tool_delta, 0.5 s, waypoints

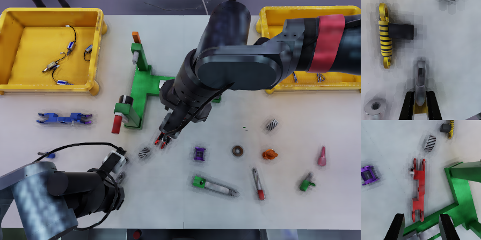R -7 485 169, -29 95 -8, -86 -22 46, 44. L -193 586 -25, 12 99 3, 87 -9 -48, 12. Camera 602, 0 96 29, 100 0 0

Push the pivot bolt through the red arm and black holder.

R554472325448508463501 L500500500500500500488
